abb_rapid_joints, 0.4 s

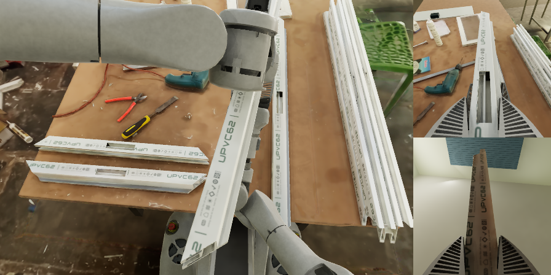R joints -63 2 -42 -51 159 -43 62, 657 -34 324, 81 -11 58, 14 99 -1, 57. L joints -42 27 116 -114 -158 4 62, 614 -20 358, 69 -7 -72, -14 -99 -3, 51. Camera 122 9 833, 51 10 -85, 10 -99 -6
T_ROB_R: MoveAbsJ [-63.4,2.1,-42.1,-50.7,159.4,-43.4,62.3], vmax, fine, tool0;
T_ROB_R: g_MoveTo 56.5;
T_ROB_L: MoveAbsJ [-41.6,27.3,116.4,-113.6,-158.0,4.1,61.8], vmax, fine, tool0;
T_ROB_L: g_MoveTo 51.5;

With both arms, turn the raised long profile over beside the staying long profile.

T_ROB_R: MoveAbsJ [-63.2,2.4,-42.1,-50.4,159.1,-43.9,62.7], vmax, fine, tool0;
T_ROB_R: g_MoveTo 74.5;
T_ROB_L: MoveAbsJ [-41.6,27.3,116.5,-113.6,-158.0,3.9,61.7], vmax, fine, tool0;
T_ROB_L: g_MoveTo 12.7;
